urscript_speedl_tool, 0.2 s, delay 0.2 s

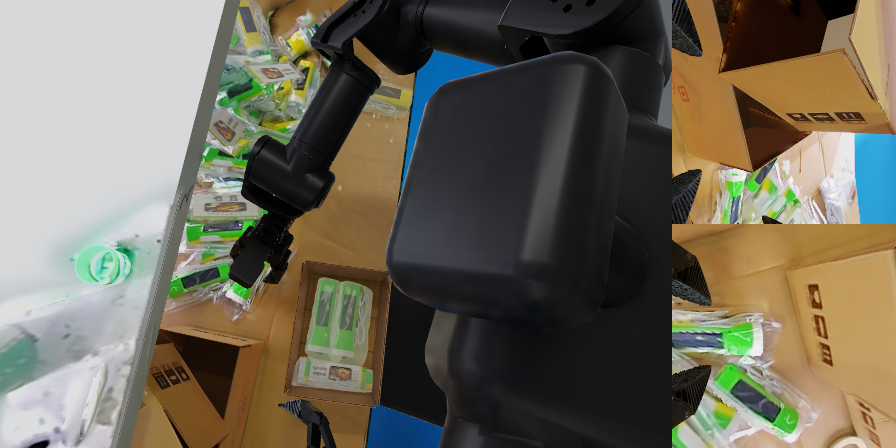R -181 948 116, -36 88 -31, -84 -17 52, 57. L -130 806 -167, -72 58 39, 46 -2 89, 95. Camera 1065, 0 97 23, 100 0 0

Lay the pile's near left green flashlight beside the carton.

speedl(in_tool([-0.031, 0.019, 0.056, 0.00, -0.01, -0.01]), a=5) # right
rq_move(100) # right
speedl(in_tool([0.000, 0.000, 0.000, 0.00, 0.00, 0.00]), a=5) # left
rq_move(0) # left
